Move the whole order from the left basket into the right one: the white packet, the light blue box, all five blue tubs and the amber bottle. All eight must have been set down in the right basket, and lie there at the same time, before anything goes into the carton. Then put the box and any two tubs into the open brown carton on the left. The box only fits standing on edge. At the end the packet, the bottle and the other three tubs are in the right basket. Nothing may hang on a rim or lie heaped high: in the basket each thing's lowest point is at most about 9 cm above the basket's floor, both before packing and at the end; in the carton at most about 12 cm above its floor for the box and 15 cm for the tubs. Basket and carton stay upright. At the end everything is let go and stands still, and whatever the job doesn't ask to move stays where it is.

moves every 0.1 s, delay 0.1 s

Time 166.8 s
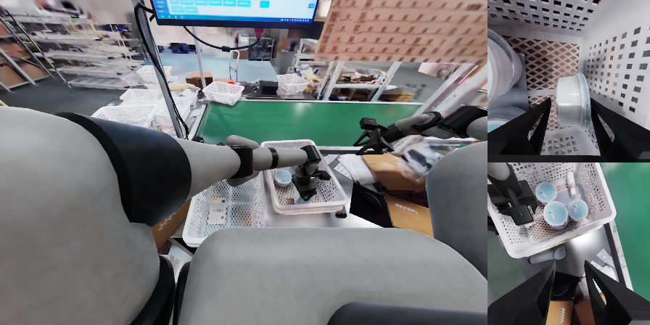C546 R618593359461588526532486594047e618523260 L571642334527595486510483402062e493556306

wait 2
L499499500500499500492
L499499500501499500492
L499499500501500500485
L499500501500500500485
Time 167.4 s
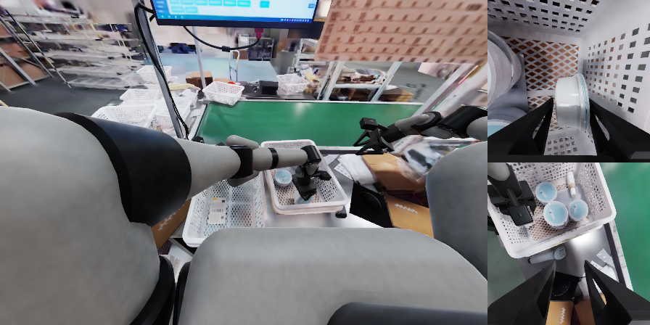C546 R618593359461588526532486594047e618523260 L571642333527595486510483402050e493556306

L500499501500500500485
L500498500500500500485
L500499500500500500485
L500499501500500500492
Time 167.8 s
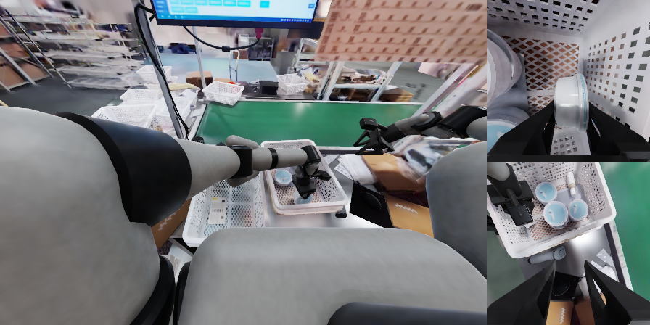C546 R618593359461588526532486594047e618523260 L571642333527595486510483402040e493556306

L500499500500500500492
L500499500500500500492
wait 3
L497490501
L495481503
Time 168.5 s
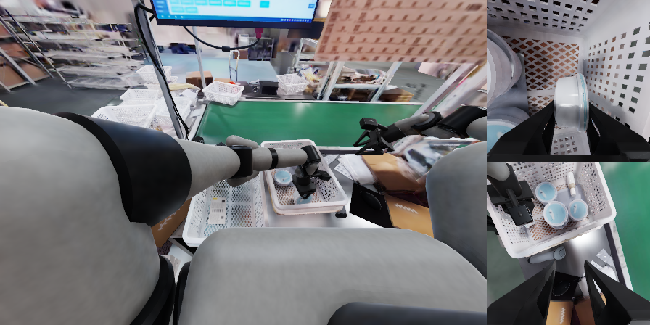C546 R618593359461588526532486594047e618523260 L571642333527595485510482402040e492555307

L493464506
L493449510
L496438511
L498435510
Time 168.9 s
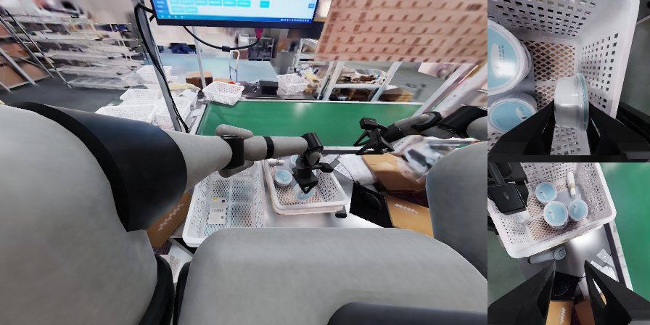C546 R618593359461588526532486594047e618523260 L568625335527595485510482402040e487548309

L492440507
L484448505501502500490
L466462504500503501490
L455470504500503501490
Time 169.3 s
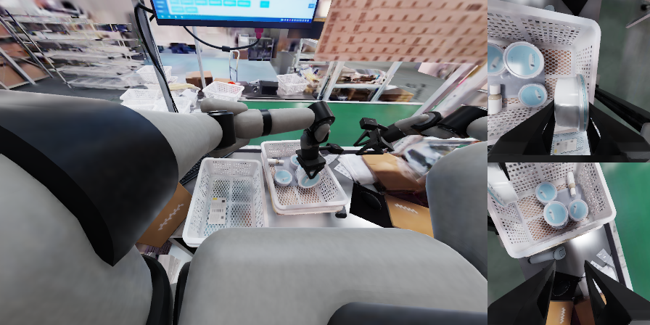C546 R618593359461588526532486594047e618523260 L563604337527595485507483402040e478536311

L442479502500503502490
L434486500500504502490
L430489499500505501490
L430489501500504501490
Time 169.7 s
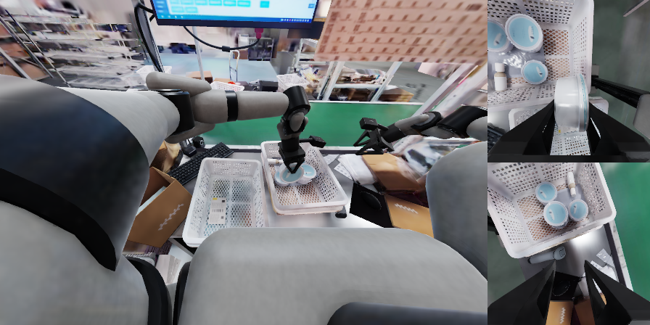C546 R618593359461588526532486594047e618523260 L539598335525595482500481402040e459525307

L430487501501504502490
L432487500501505502490
L432488498500505501490
L432488497500505501490
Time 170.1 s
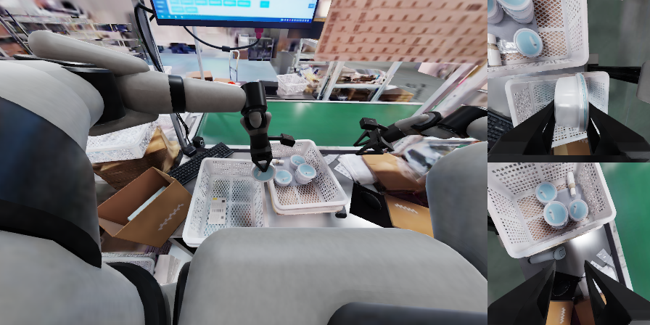C546 R618593359461588526532486594047e618523260 L512595335522595480492481402040e439515295

L431490494500505501490
L432490493501505501490
L432492491501505502490
L433493489500506502490e473493456
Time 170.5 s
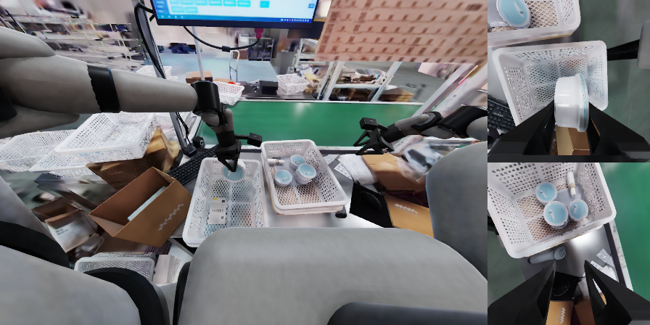C546 R618593359461588526532486594047e618523260 L485593332519596478484481403040e426508279

L434494487500507501490e476496457
L434496486500506501490
L433501482498505502490
L434501481498506502490
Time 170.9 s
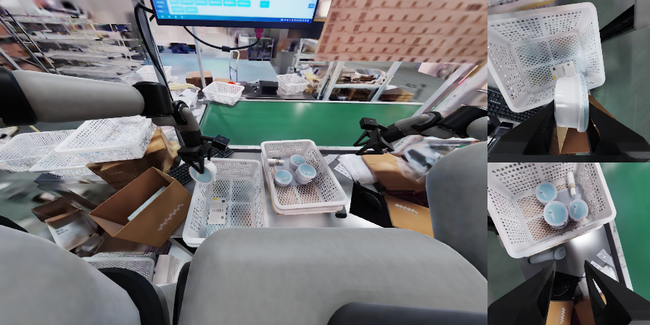C546 R618593359461588526532486594047e618523260 L460591327515596477472482406040e418506262

L432501482499506502490
L432501480499506502490
L432502479499506502490
L433502479499506502490
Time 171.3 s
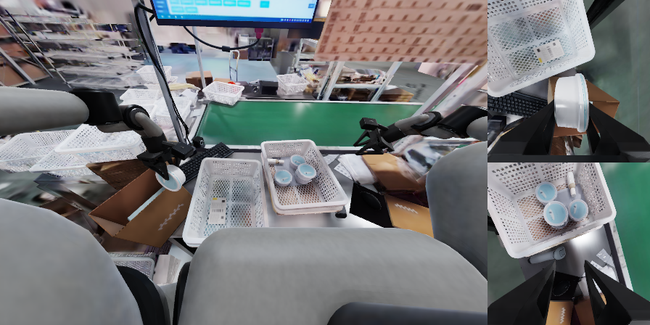C546 R618593359461588526532486594047e618523260 L434591320510596476462481409040e415505252

L436502480498506502490
L440501482499506502490
L450501484499505501490
L458502486499504501490
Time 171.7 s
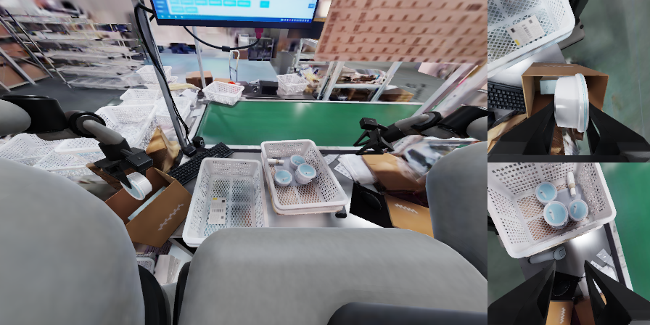C546 R618593359461588526532486594047e618523260 L410592313506596473454479413040e414505248

L471500492500503501490
L480500495
L491499499
L496499500
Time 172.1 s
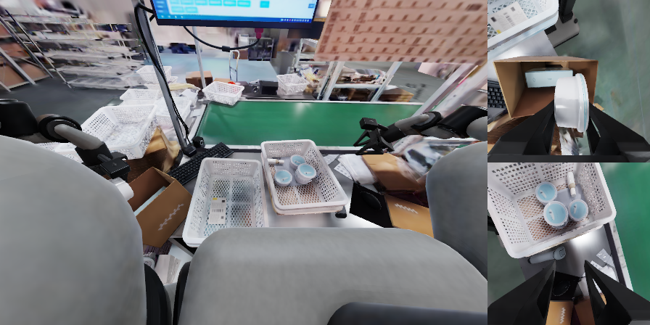C546 R618593359461588526532486594047e618523260 L401593310504596472452478415040e414506248

hold
hold
hold
hold
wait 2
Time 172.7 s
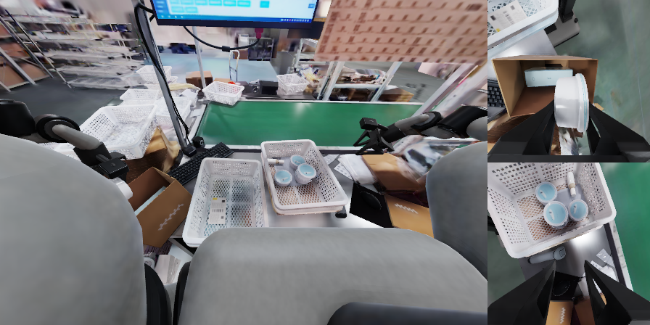C546 R618593359461588526532486594047e618523260 L401593311504596473452478415040e414506249

L500508500
L500518499
L501533497
L502543497
L502542496
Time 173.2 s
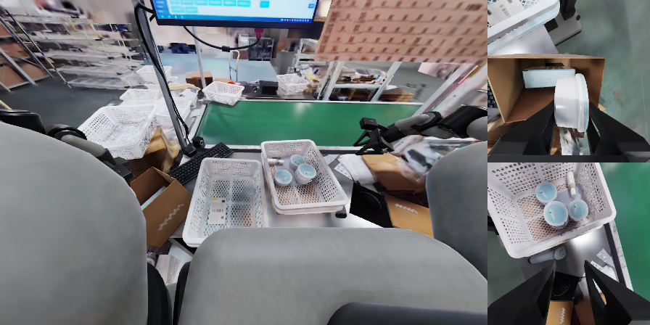C546 R618593359461588526532486594047e618523260 L401604310504597474452479415040e413509251

L502536497
L501527499
L501521500
L501517500
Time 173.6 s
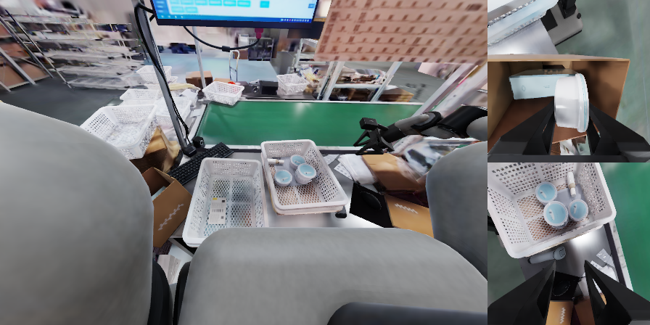C546 R618593359461588526532486594047e618523260 L401615310505596474452479415040e412513256

L500516499
L500510499
L500504499
hold
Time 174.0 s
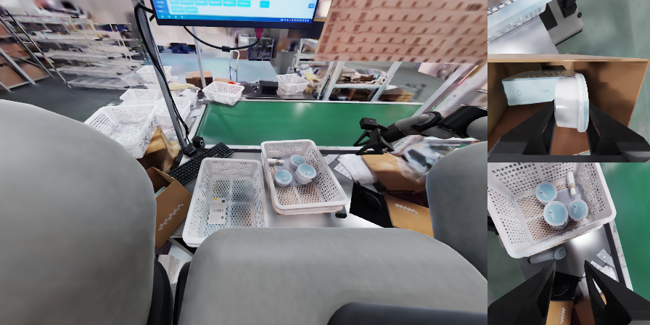C546 R618593359461588526532486594047e618523260 L401619310505596473452479415040e412515259

hold
L500500500499501500540
L500500500499501500540
L501500499499500500540
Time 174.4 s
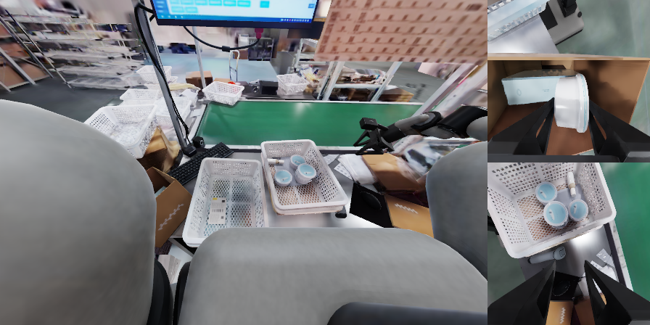C546 R618593359461588526532486594047e618523260 L401620310504596473452479415070e412515259

L500499499500500500520
L501499499500501500507
hold
hold
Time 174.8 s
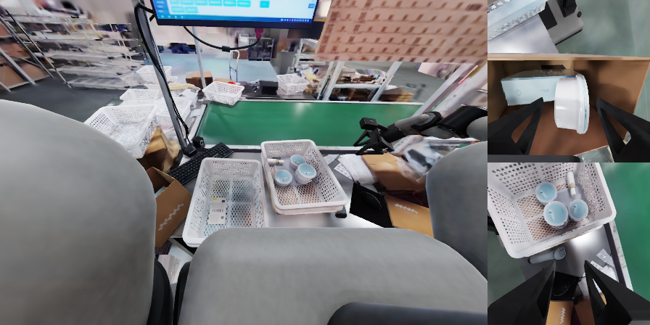C546 R618593359461588526532486594047e618523260 L401620310504596473452478415088e412515259

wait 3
L499490502
L499481505
L498471507
L499465511
